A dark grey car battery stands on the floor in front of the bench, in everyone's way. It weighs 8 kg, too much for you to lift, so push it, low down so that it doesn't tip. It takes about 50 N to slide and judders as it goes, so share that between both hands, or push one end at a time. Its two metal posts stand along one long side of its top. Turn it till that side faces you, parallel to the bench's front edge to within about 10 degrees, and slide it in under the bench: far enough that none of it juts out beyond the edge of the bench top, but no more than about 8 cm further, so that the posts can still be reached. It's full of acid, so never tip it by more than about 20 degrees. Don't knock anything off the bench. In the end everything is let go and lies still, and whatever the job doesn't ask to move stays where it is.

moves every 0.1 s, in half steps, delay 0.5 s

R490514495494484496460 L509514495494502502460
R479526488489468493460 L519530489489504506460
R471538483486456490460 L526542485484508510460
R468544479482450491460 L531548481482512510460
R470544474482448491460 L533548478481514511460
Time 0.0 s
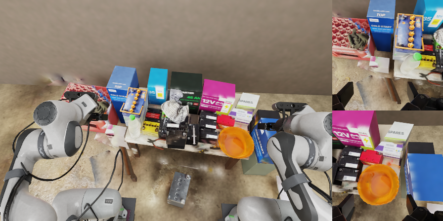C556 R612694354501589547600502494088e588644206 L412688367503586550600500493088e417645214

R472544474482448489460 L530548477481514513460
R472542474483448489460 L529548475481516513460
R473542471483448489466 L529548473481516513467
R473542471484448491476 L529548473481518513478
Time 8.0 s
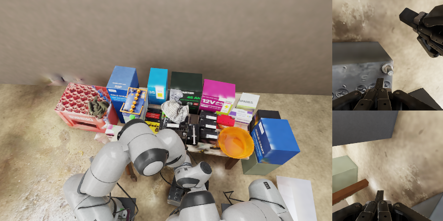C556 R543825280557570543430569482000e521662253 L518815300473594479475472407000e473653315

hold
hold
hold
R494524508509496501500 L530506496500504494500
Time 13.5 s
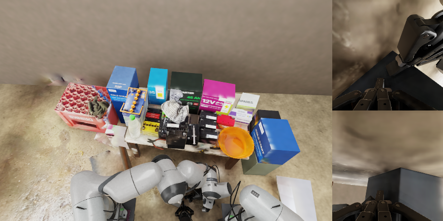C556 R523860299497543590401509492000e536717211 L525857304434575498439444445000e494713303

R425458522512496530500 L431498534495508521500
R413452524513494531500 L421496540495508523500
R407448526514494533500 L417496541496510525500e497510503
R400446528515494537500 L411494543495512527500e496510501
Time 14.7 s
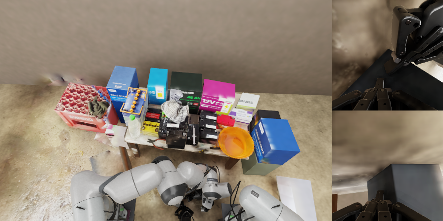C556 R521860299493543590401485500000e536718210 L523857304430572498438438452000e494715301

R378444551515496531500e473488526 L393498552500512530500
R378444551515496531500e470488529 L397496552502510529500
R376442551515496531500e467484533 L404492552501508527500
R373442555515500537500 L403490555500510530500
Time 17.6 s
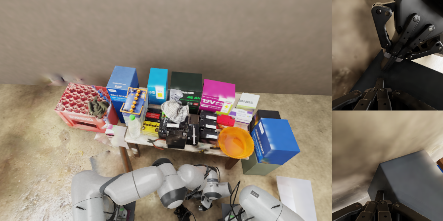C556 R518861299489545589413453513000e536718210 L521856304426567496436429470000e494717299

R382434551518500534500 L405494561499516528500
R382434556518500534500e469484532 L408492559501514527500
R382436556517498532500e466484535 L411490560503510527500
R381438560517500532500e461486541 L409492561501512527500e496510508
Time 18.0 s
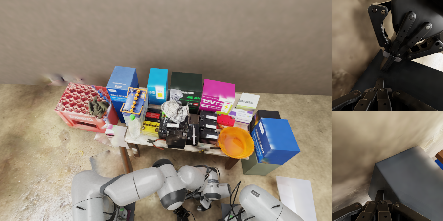C556 R516860299489545589420443519000e535717211 L519856304425566498437427474000e495718298

R377434568520500533500e457484547 L409492561501512527500
R384436561519502530500 L415488561503512527500
R377428572522502533500e453480552 L413490562503512527500e496510506
R386436567521502531500e444478559 L415490561502512525500
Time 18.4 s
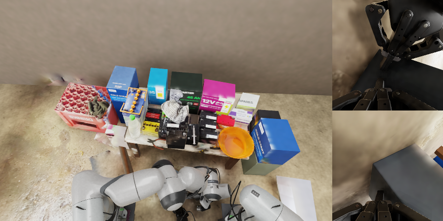C556 R515861299490545589423440522000e535717212 L518856304424565499437425477000e495718297

R391444571517504530500 L417494560500514523500
R394448573514508533500 L417496560500516523500
R389446577516510539500e462492549 L412496562498520526500
R390446572515508537500e462492549 L413494562500518525500
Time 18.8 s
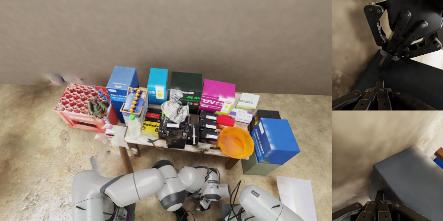C556 R514860299488545589425438522000e535717212 L517855305423563499438425478000e495718297

R391444571516502528500e462490549 L422492561502514525500
R386446575516508535500 L419490564502516525500
R500500500500500500500 L500500500500500500500
R500500500
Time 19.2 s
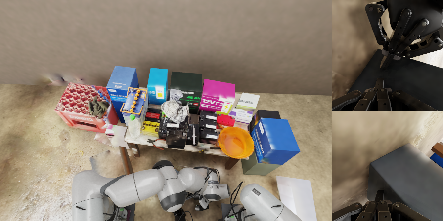C556 R511859300489544589431432525000e531715216 L515855305421562501439423481000e495719297

hold
hold
R489490504502502506500 L490500508499500503500
R479482512505502509500 L478502516499502504500
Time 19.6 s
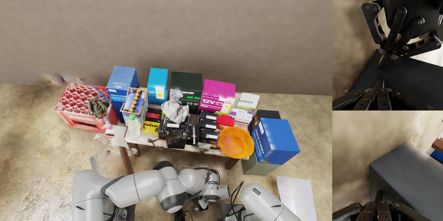C556 R511860300490545589435430529000e530715217 L515855305421561502440422484000e495719296

R472476516505504515500 L467504522498504505500
R464470517507504521500 L459506529494504508500
R453462523510504524500 L449508535493506511500
R444456528512502528500e495490504 L440508542491508511500
R433448534514502529500e493490505 L433508546490508514500
R423442541517500530500 L425508553491508516500
R416440546516502533500 L424506556489512518500
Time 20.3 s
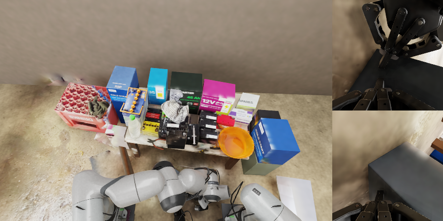C556 R511860300490545589436429529000e530715217 L515855305421561502440422484000e495719296

R409438548516504535500 L420506557490514520500
R403438555515504537500 L417504560491516522500
R398436559515506537500e478484527 L416502563493518523500
R389436566512508542500e471482533 L413500566494518525500e493522505
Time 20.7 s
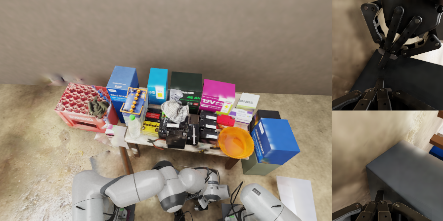C556 R511860300490545589443424532000e530715217 L515855305421561501440421487000e495719296

R389436566513508538500 L415500565498516524500
R387438571514506533500 L412502569498518526500
R500500500500500500500 L500500500500500500500
R500500500500500500500
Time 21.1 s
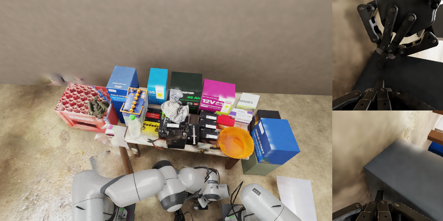C556 R511860300490545589450421534000e530715217 L515855305420561500439421492000e495719297

R502500499 L509500497
L509500497
L507500495
L504502494
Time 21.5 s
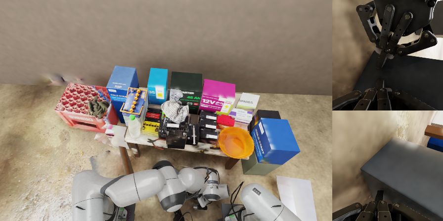C556 R510860300490545589459417538000e529715218 L514855306420560501440420496000e495719297

L501502496
L501502496
L501502496
R491490503503500503500 L491502503499500504500
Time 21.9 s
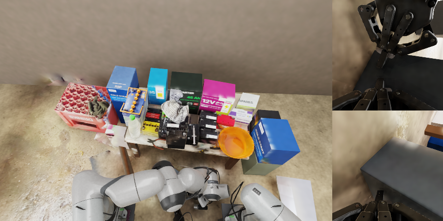C556 R510860300491545589459417538000e529715218 L514854306420560501440420496000e495719296

R481484513504500505500 L479504512500502506500
R472478518506500511500 L470506519500504506500
R464472523507500514500 L464508525498506507500
R453464529509500520500e492490507 L456506532497506510500
R442458535510500522500e493490509 L446508540496508512500
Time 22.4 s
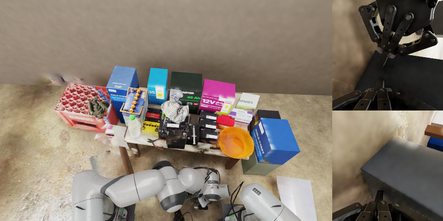C556 R510860300490545589459417538000e529715218 L515854306420560501440420496000e495720296

R433452540513498525500 L437508545496510514500
R423444546515498526500 L429510552495510517500
R418442550514500527500 L426508555495512517500
R411442556512500530500e480484522 L424506556494514519500
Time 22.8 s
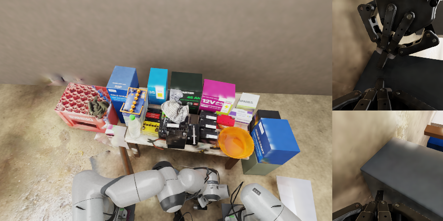C556 R510860300490545589460417538000e529715217 L514855306420559501441420496000e494720296

R405442561512502530500e478482527 L421504559495516521500
R397440563511502532500 L420504562497518522500
R390438572511506537500e468478541 L417502565498518524500
R391440571509506533500e464478544 L419502564500518523500
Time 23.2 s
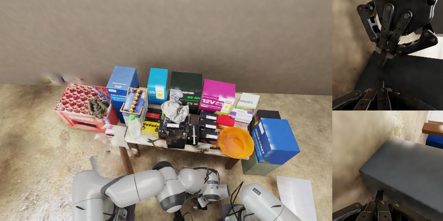C556 R510860300490545589465415539000e529715217 L514855306419559501441420497000e494720296

R389440577510504528500 L415502567500518523500e496512501
R389440577510506528500e462476549 L418500569500520523500
R391440576510506528500e462476549 L420498570501518521500
R390442580509506526500 L419498572501518521500
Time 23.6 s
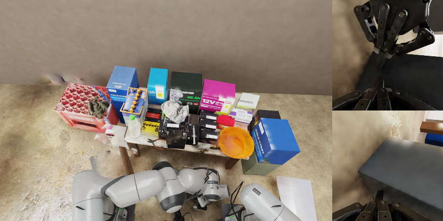C556 R510860300489545589469414540000e530715217 L514855306419559501441419502000e494721296

R395442576510504524500e464478548 L422500569502514518500
R392442580509506526500e461476554 L420498574501516521500
R394444579510504522500 L426496572503514520500e496506506
R395440575513500519500 L426496572503514520500
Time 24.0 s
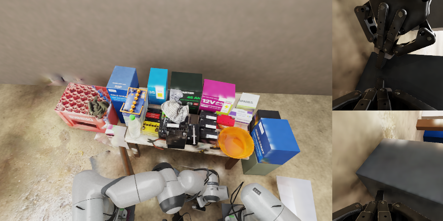C556 R507859300489546588480412544000e528714219 L512855306417556503444417506000e494722295

R396438572513498519500e471478544 L432494572503512520500
R391440578510502524500e465476552 L429492575503514520500
R396442578512502521500 L430494573503514520500
R396442578510504524500 L431494575502516518500
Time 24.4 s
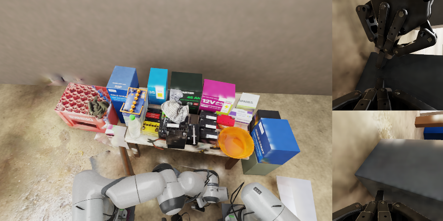C556 R506859301490548587486413547000e526712221 L511855306417555505445417508000e494723294

R395442583510504524500e467480552 L433492574502514518500
R397444580510504524500e466478556 L435492575504514518500
R398444584513502519500e465480557 L439492574504512518500
R398446584513502519500 L441490573504512518500
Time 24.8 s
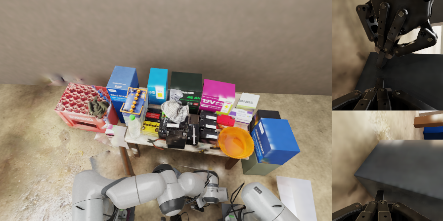C556 R505858301490549587488413548000e525711222 L510855307416554506447416510000e494723293

R399444586514500516500e466482556 L443490573504512518500
R400446583514502516500e465482559 L445488572504512518500
R396448591511504519500 L441488575504514518500
R397446588514504521500e467484558 L445490574504514518500
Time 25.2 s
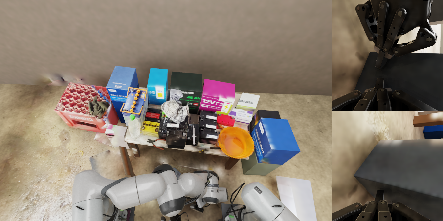C556 R504858301490550586491413549000e525711223 L509855307416553507447416511000e494723293

R400446585513502519500e467484558 L445488574504514518500
R402448589514500516500e466484560 L445490572505512515500
R401448587514502516500 L447490573505512515500
R397446588512504521500 L444490577504514518500e499502503
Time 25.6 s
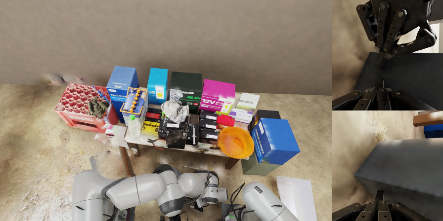C556 R504858301491551586493414550000e523710225 L509854307415553507448415512000e494723293

R397442582514502521500 L446488576504514518500
R397444587512502523500e478484546 L445488578504516518500
R396442585512502523500e477484544 L446486578504516518500
R392440590515502524500e476484546 L450486576504514518500
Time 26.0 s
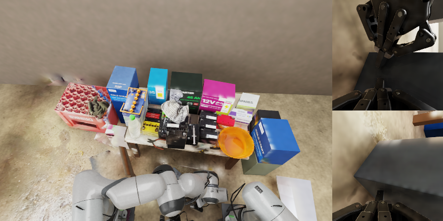C556 R503858302491552585495414551000e523709226 L509854307415552508449415512000e494724293

R397444588512504523500e473484552 L450486576503512516500
R500500500500500500500 L500500500500500500500
R500500500500500500500
R516504486
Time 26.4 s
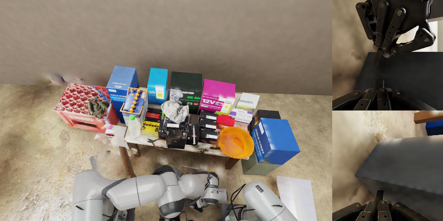C556 R503858301492553585497415553000e521708228 L508854307415551509450415514000e494724292

R514504487
R513502487
R510500492
R509498497
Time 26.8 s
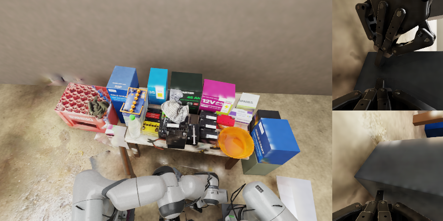C556 R502858302491552585496415552000e522708228 L508854308415551510451414514000e495724291

R510498499
R510498499
R509498497
R508498497
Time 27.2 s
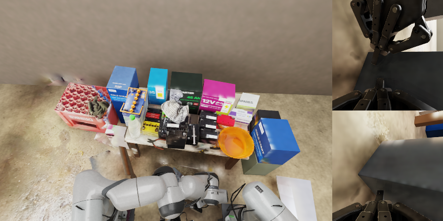C556 R503859300490552585495415552000e522709226 L508854308414551510451414514000e495724291

R506498498
R502496499
hold
hold
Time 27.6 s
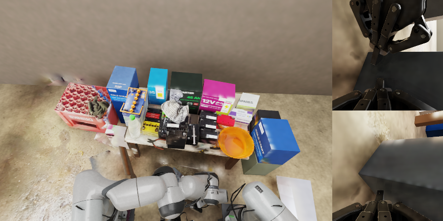C556 R504859300490552585494415552000e522709226 L508854308414551510451414514000e495724291

hold
R506498492503498501500 L506508494496494495500
R513502487505496502500 L510518486492486490500
R511504490506494506500 L506526485489480487500
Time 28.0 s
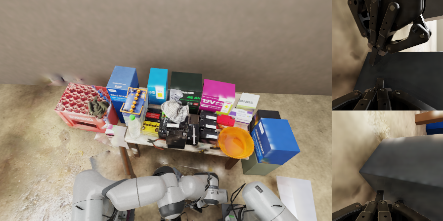C556 R504859300491552585495415552000e522709226 L508854308414551510451414514000e495724291

R507506495508492512500 L498532488487474486500
R495504510509494514500 L482530496488478489500
R486504522509494514500e507524495 L470528498492484494500
R473498533509494514500e500520506 L463516504494492500500
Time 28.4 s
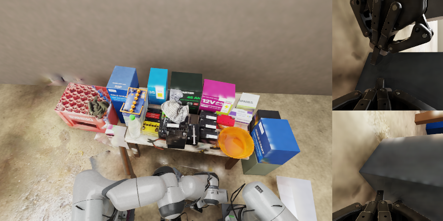C556 R504859300491553585495415552000e522709226 L508854307415551509450415514000e495724291

R462494538509494514500 L463508504497498503500
R454492539507494514500 L460500514498502507500
R450492539507492514500 L453498523501504508500
R449494537506492513500 L448494533501506510500
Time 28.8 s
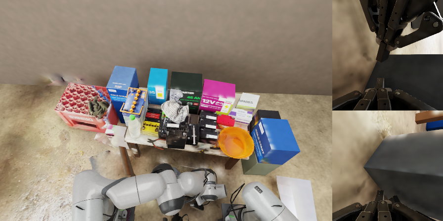C556 R507860298490552585497415552000e524709224 L510859307418558499442419512000e494724294

R449494535506492513500 L440492542502506512500
R447496535506492513500 L435490550503508514500
R438490542507490514500e486512528 L428488561504510518500
R433492551505490513500e483510536 L425486564504510518500
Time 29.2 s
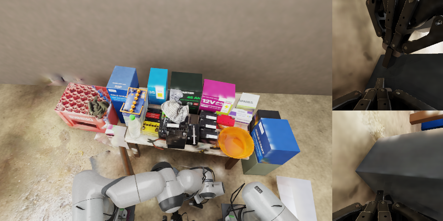C556 R505858301488550586501414551000e524710224 L509861308419559497441420511000e493724296

R427490553503492514500 L421486565505512520500
R422488557503494514500 L418484569505512520500
R417486560501496515500 L415484572505514521500
R412484562501494516500 L412482577505514521500
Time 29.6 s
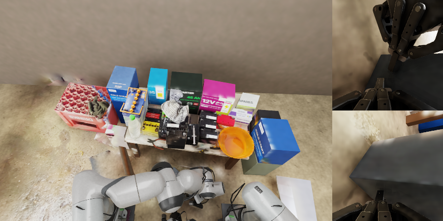C556 R503857303487549586504414550000e523709225 L509861308419559497441420511000e493724296

R405484569500494517500e475500551 L411480579505514521500
R399486575498494520500e473500558 L408480583506516523500
R384486587497494522500e468502566 L407478587504516524500e499492511
R387488588496494520500 L409476586506516523500
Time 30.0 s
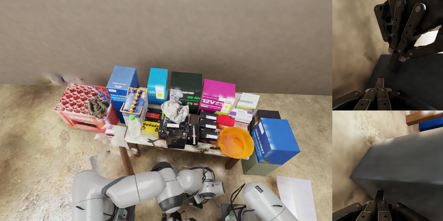C556 R503857303487551585507415552000e522708227 L509861308419559497441420511000e493724296

R392490590501494516500 L406476590507516525500e500492513
R391488589506490517500e479518550 L408476589506516523500
R386488592506488517500e480518553 L406474594507516525500
R385484590508486516500e480518551 L406474594507516525500e498492513
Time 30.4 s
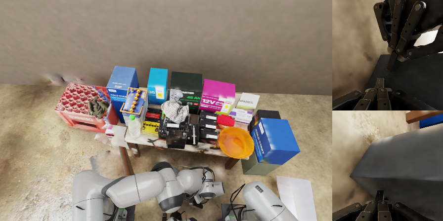C556 R503857303488553584509416554000e522707227 L508861308419559497442420512000e493724296

R382488594510486516500e478522554 L409474593507516525500
R380490594510486516500 L411472592509514525500
R500500500500500500500 L500500500500500500500
R500500500
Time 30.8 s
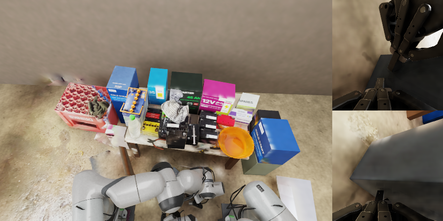C556 R503857303490557582514420558000e520704231 L508861308419558497442420513000e493724296

R505500496 L507502491
L506502492
L506502492
L502502495
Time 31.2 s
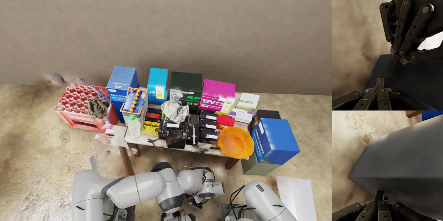C556 R504856304491558581515420559000e519703231 L508861308419558497442420514000e493724296

L501502496
L499502496
L499502496
L499502496
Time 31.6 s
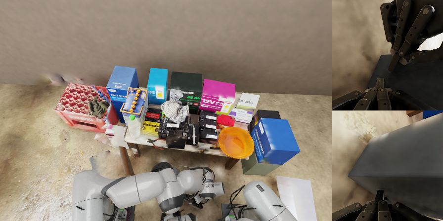C556 R504856304492559581515421559000e519703231 L509861308419558498442420514000e493724296

L499502496
hold
L499498496
L499496496
L499494496
L499494498
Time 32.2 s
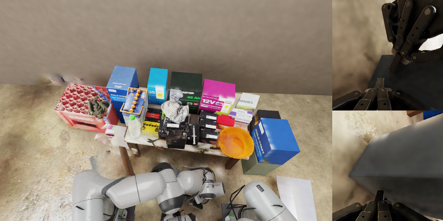C556 R504856304492559581515421559000e519703231 L509861308419559498442420514000e493724295

L498496501
hold
hold
hold
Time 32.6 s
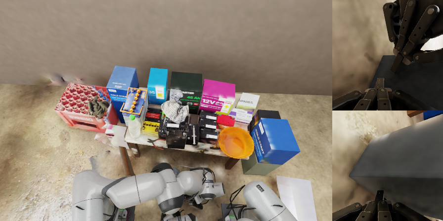C556 R504856303492559581515421559000e519703231 L509861307419559498442420514000e493725295

hold
hold
hold
hold
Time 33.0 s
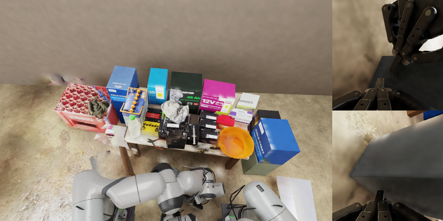C556 R504856303492559581515421559000e519703231 L509861307419558497442420514000e493725295

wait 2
R501496491515502506500 L504500492501486497500
R504494486527504510500 L506502485502472495500
R500502475532506514500 L503500478503464497500
R493518467531506517500 L498498475501462497500
R485532474527506518500 L492494477503468501500
R478542486524510519500 L486490479503474503500
R474542505522512520500e506584517 L482488489506480504500
R470540519520516523500e502584529 L476486498508484504500
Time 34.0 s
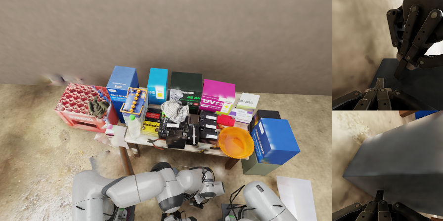C556 R505854304493553584518418554000e520703230 L509861306419558494441420510000e493725296

R469532526515512520500 L474484509508492506500
R467526528511510519500 L470480519506498504500
R467518528510506516500 L471480527506502504500
R465512527510504516500 L467478533508504506500
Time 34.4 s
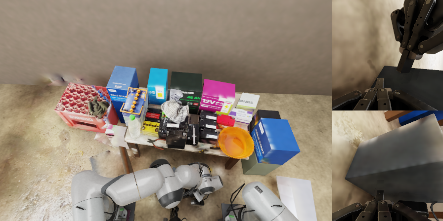C556 R504853299493537592527412538000e524710224 L508861304421558480441419498000e492725301

R463506528509502514500 L466478537508506506500
R455500535512500515500e491530530 L458476544509510507500
R446494540512498517500e490528533 L451474553510512509500
R438488547514496516500 L441470563512512511500
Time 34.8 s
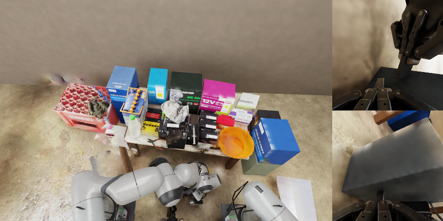C556 R501853301495528596535411528000e524716226 L505861304421557478443418493000e491724302

R433486551512496517500 L437470564512514511500
R428486555512496517500 L434470567512516511500
R423484558512494517500 L429470571511516513500
R419482560512494517500 L426470574511518513500
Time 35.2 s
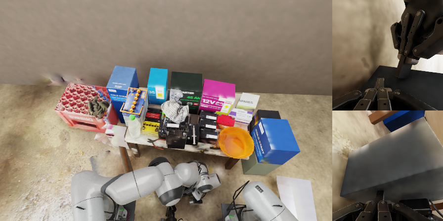C556 R500853302498526597539411524000e524718227 L505860305421556478444418492000e492723302

R413482566513496519500e483522548 L422472576511518513500
R408482570511496519500e480522553 L419470579511520513500
R407482573510494518500 L420472581511520513500
R405482573510492518500 L415474584511522513500e512454498
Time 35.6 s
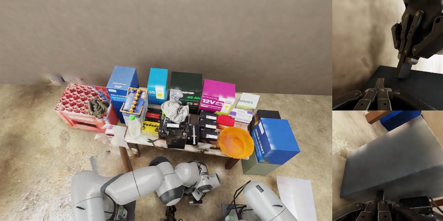C556 R500853302500524597542412522000e523719228 L505860305421557478443418491000e492722303

R400480577512488517500 L414474587512524511500e514450497
R398478578512488517500e483520550 L412474590510526511500
R395478583510488518500e483520555 L411474592510526511500
R399480586510488516500 L414474593510526511500
